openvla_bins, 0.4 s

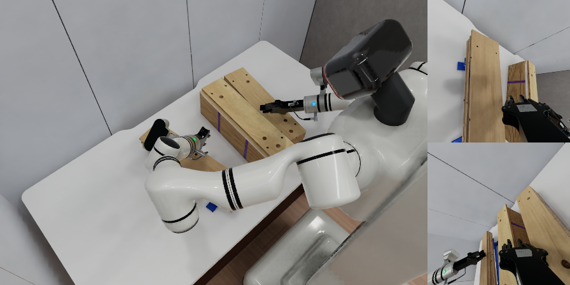R 177 -115 1154, -90 5 44, 44 21 87, 24. L -29 -10 1080, 26 -11 96, 46 -86 -23, 24. Camera 1032, 0 -57 -82

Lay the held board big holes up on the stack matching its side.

108 125 130 129 128 128 102 128 128 128 128 128 128 102
